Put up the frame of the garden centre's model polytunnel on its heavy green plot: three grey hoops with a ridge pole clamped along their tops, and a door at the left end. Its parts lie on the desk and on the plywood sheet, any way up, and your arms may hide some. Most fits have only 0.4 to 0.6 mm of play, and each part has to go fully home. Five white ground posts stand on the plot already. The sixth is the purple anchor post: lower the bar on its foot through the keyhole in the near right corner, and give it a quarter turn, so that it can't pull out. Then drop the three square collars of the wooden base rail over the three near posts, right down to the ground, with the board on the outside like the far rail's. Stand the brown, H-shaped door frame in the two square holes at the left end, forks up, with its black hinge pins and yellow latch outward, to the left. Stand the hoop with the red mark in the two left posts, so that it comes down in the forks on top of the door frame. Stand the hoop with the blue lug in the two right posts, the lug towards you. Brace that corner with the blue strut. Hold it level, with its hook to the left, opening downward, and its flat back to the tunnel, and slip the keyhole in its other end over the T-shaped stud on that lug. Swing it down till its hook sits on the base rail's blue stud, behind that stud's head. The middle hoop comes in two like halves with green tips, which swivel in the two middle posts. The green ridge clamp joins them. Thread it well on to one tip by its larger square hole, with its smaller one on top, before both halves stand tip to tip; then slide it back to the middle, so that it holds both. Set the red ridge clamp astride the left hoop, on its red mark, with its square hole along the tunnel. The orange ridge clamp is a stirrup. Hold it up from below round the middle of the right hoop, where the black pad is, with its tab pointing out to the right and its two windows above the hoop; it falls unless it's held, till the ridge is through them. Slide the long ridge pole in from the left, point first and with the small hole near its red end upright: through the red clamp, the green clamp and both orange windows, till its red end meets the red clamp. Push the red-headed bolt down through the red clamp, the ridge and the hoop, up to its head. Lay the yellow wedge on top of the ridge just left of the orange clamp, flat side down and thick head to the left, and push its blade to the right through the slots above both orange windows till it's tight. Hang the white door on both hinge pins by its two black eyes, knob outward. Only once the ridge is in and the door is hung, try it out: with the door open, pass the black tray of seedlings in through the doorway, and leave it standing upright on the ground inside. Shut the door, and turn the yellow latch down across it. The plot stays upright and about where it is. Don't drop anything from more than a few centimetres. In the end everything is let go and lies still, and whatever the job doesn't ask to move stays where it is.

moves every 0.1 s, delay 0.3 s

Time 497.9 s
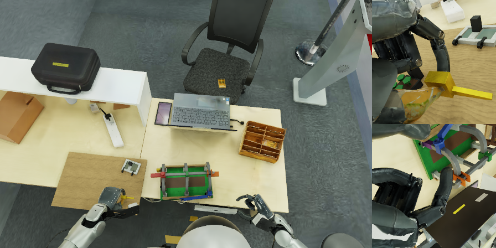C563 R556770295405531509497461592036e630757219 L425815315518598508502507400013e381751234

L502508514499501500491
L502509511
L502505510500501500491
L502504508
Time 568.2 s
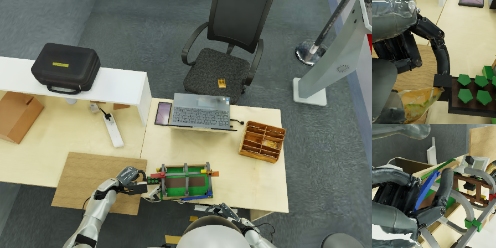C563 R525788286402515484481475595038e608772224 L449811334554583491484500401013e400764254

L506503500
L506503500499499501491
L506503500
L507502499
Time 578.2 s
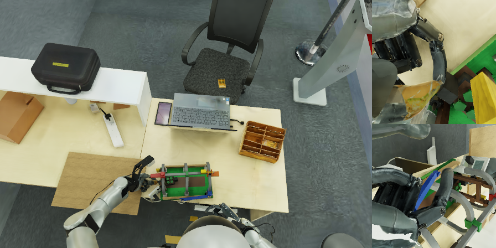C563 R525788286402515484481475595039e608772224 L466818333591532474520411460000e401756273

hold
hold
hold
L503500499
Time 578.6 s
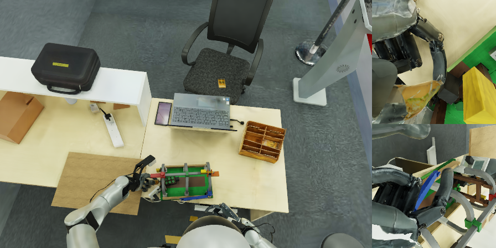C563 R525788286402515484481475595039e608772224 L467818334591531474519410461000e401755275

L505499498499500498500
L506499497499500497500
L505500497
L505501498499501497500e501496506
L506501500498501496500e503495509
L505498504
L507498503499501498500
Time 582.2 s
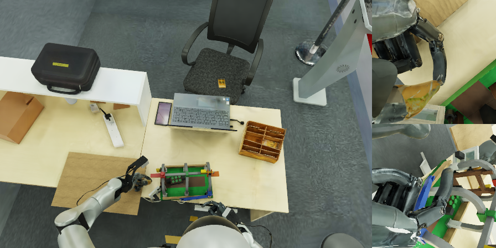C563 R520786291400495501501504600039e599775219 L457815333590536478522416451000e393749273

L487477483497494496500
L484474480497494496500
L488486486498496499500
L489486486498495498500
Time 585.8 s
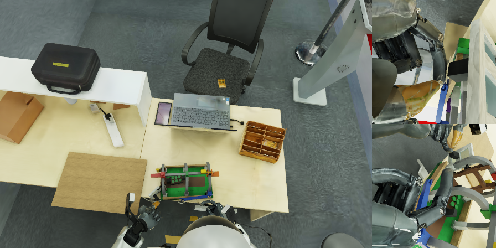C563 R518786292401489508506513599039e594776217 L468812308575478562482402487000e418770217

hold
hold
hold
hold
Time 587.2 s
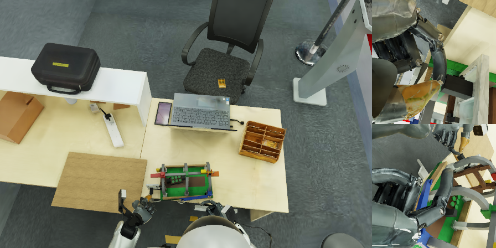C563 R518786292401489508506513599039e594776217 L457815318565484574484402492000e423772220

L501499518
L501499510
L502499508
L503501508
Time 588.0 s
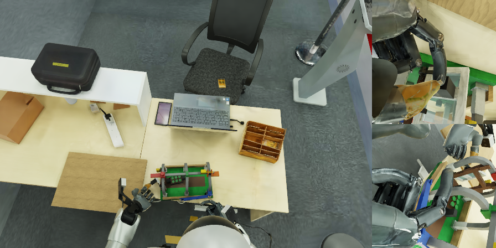C563 R518786292401489508506513599039e594776217 L456814331565483574485402491000e423774232

L502500505
L503500505
L502500503
hold
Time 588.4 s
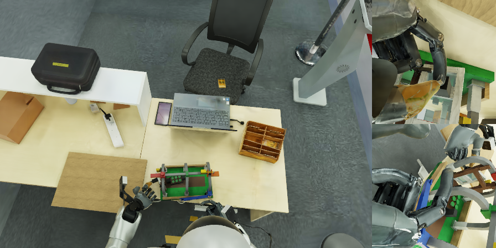C563 R518786292401489508506513599039e594776217 L457814333565483574484402491000e424774234

hold
hold
hold
L502501501
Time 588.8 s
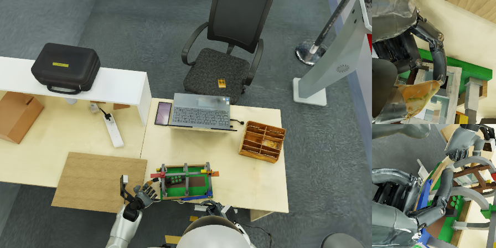C563 R518786292401489508506513599039e594776217 L457814334565483574484402491000e425774236

L503500503
L503499503
L503500503
L503500504
L502499503
L503499503
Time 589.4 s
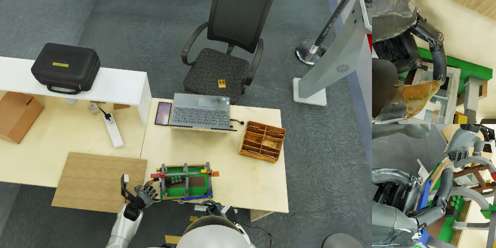C563 R518786292401489508506513599039e594776217 L458814335565483574484402492000e425774236

L504500503500501500500
L503500503
L503500502
L505499502
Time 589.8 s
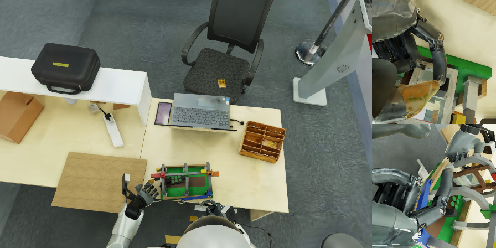C563 R518786292401489508506513599039e594776217 L460814336566484574484402492000e426774238

L504499502
L500500500
L500500500
hold
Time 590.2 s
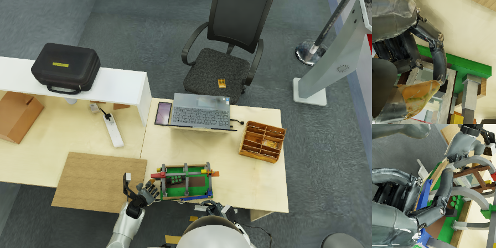C563 R518786292401489508506513599039e594776217 L460815337566484573485401492000e427774239

hold
hold
L487496500
L474491500
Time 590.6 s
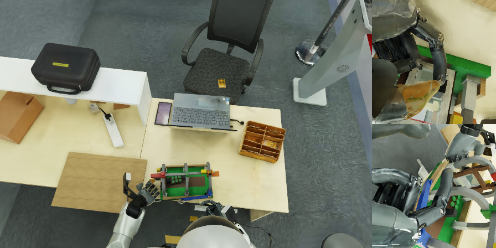C563 R518786292401489508506513599039e594776217 L460815337566484573485401492000e426774239

L466480505505502505540
L467472509509505509540
L468467513512508511540
L470466514513509511540
L475467513513509511540
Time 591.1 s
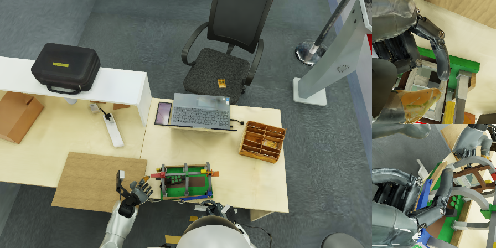C563 R518786292401489508506513599039e594776217 L452809338569482570487402488023e419773239

L481471510513509511528
L487474508513509511515e468485511
L490476507513509511507e468483512
L493478506512510511500
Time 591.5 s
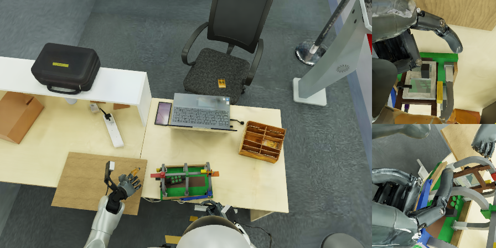C563 R518786292401489508506513599039e594776217 L442795343580481557498404471078e407769241

L496480505512510511500
L501483502512510510500
L504486501512510510500
L509491499512511510500e484487511
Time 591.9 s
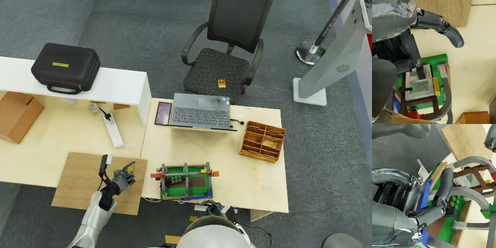C563 R518786292401489508506513599039e594776217 L440786345590485542506411455086e397764245

L511493497511512509500e486487512
L512495496511512510500
L516498495511511510500
L522503492510512509500
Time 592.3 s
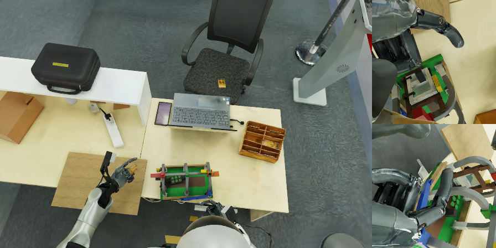C563 R518786292401489508506513599039e594776217 L444782345597492524509421439086e393760249

L525506490509513509500
L527510490508512508500
L527512490507510506500
L525511491506508505500
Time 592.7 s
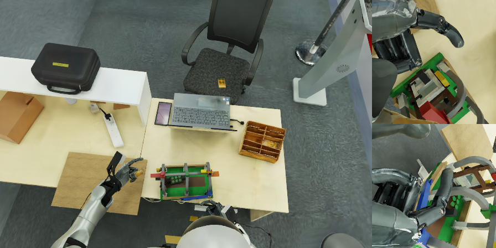C563 R518786292401489508506513599039e594776217 L451783341600504506507432427087e392759252

L514505496503504502500
L508508499502502501500
L506513498502502501500
L507513497
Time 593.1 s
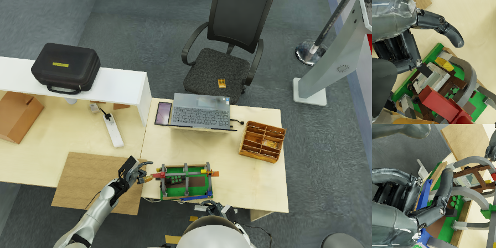C563 R518786292401489508506513599039e594776217 L461788337599513493503439421087e394760255

L505510499501502501500
L505508499
L504505500
L504505499501501500500
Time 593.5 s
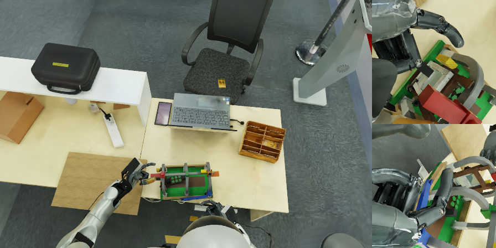C563 R518786292401489508506513599039e594776217 L464793336598515491502440420087e397761256

L503505499
L502504499
L503504499501501500500
L503504499
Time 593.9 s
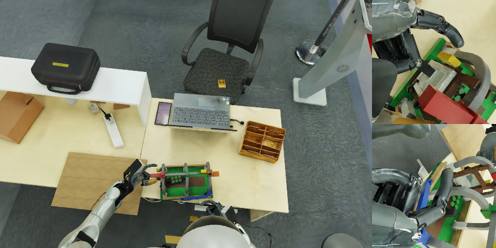C563 R518786292401489508506513599039e594776217 L465795336598516489501441419087e398762257

L502501500
hold
hold
hold
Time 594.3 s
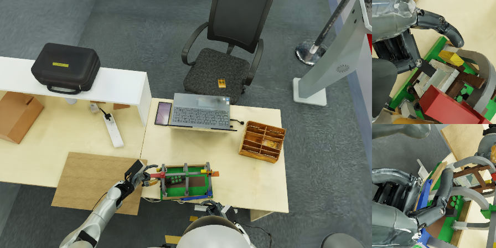C563 R518786292401489508506513599039e594776217 L466797336598516489500441419087e399763257

L501499498
L501499496501500501500
L500500494
L498501494
L498501494
L498501494
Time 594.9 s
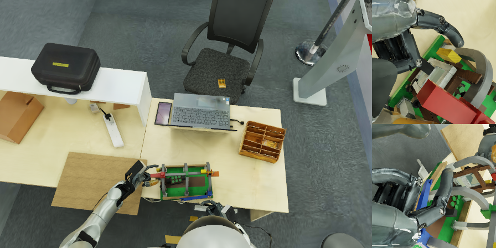C563 R518786292401489508506513599039e594776217 L466796335598516489500442418087e399763256

L498501494500500500500
L498502495
L499501495
L499501494
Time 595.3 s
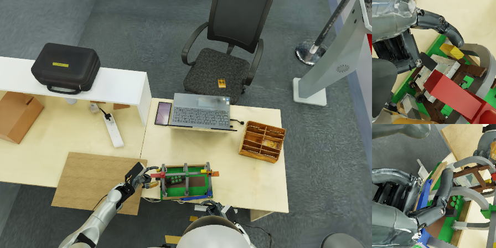C563 R518786292401489508506513599039e594776217 L466796333598517488500442418087e398762255

L499502494
L498502495
L498502495
L498503495
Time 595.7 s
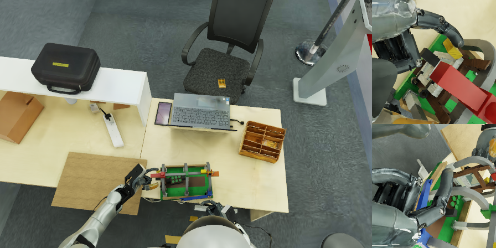C563 R518786292401489508506513599039e594776217 L467796331598516488500442418087e397762253

L499504494
L499503495
L499504496
L499504495
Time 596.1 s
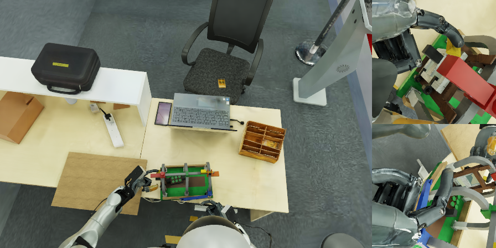C563 R518786292401489508506513599039e594776217 L466797329598516488500442418087e397763252

L499505494
L499505495
L499505496
L499506497
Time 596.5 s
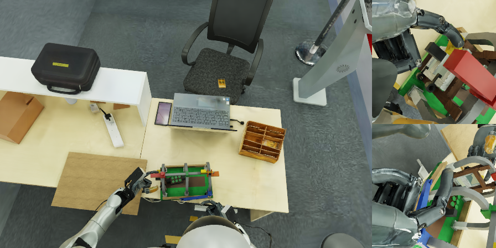C563 R518786292401489508506513599039e594776217 L466798327598516488500443418087e397763251

L499507496
L499506497
L499506497
L500505498
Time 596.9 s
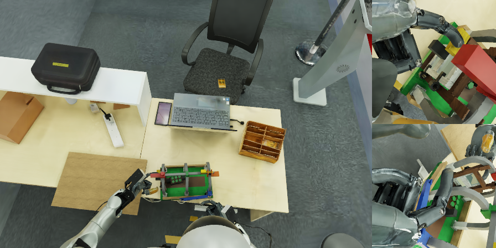C563 R518786292401489508506513599039e594776217 L466799326598517488500443418087e397763250

L500500500500500500500
hold
hold
hold
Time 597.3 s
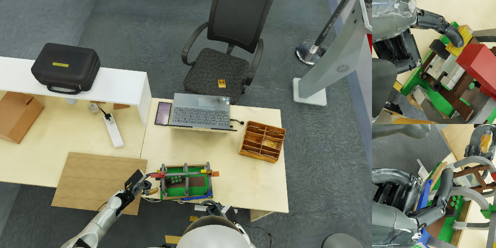C563 R518786292401489508506513599039e594776217 L466800326598516489500443418087e396763250

L488498498
L476494496498500501500
L464486493
L460480490
L458477488
L458474487
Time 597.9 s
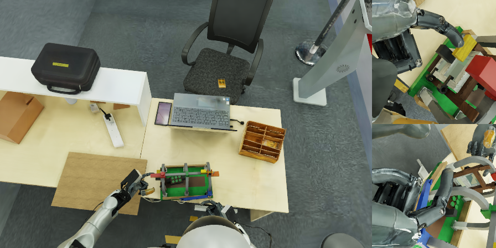C563 R518786292401489508506513599039e594776217 L461797325598516488500442418087e392760248

L474486492
L490498496
L499501498
hold
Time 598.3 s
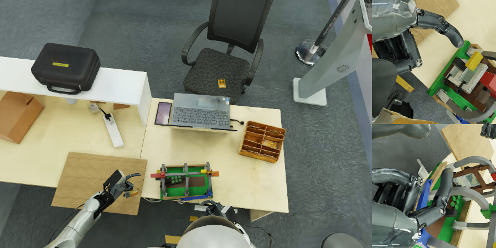C563 R518786292401489508506513599039e594776217 L446787321598516489500442419087e381751243

hold
hold
hold
hold
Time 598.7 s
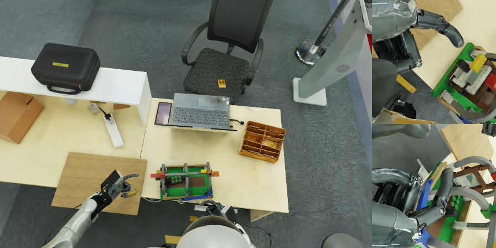C563 R518786292401489508506513599039e594776217 L444787321598517488500442419087e380749243

hold
hold
hold
hold
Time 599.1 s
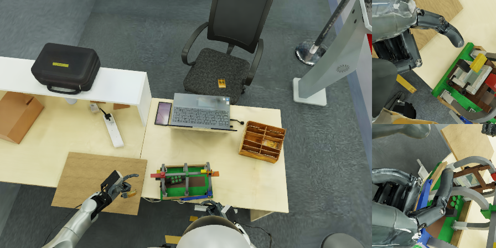C563 R518786292401489508506513599039e594776217 L444787321598517488500442419087e380749243

hold
hold
hold
hold
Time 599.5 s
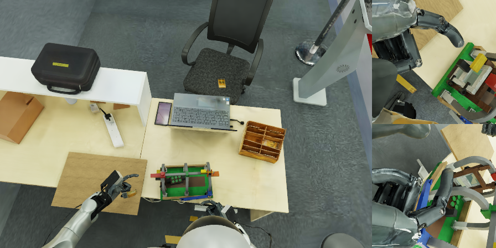C563 R518786292401489508506513599039e594776217 L444787321598517488500442419087e380749243

done
